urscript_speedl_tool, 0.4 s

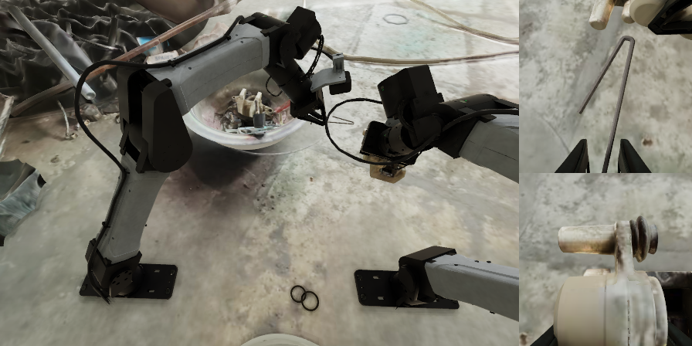R 272 409 351, 15 82 55, 94 5 -34, 47. L 147 378 423, 65 76 -7, -9 -1 -100, 20. Camera 550, -1 82 57, 100 2 0

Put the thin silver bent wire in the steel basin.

speedl(in_tool([0.022, -0.022, 0.067, -0.08, -0.12, -0.01]), a=5) # right
rq_move(249) # right
speedl(in_tool([-0.135, -0.113, -0.190, 0.50, -0.10, -0.04]), a=5) # left
rq_move(255) # left
